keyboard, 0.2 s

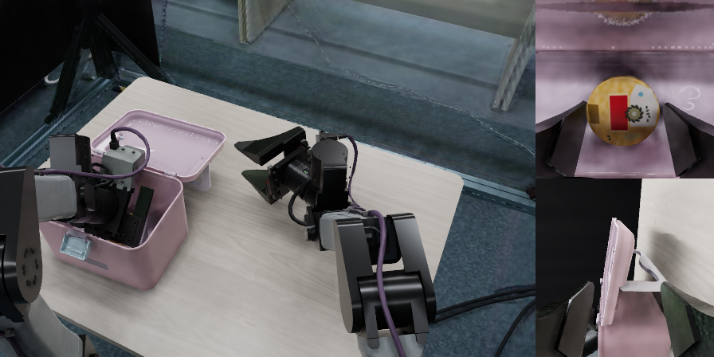R -38 676 684, -64 8 76, 12 99 0, 68. L -258 746 578, 24 78 58, 93 -1 -37, 78. Camera 771, 0 73 68, 100 0 0

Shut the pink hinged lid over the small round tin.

R> x1 L> r4 w1 z8
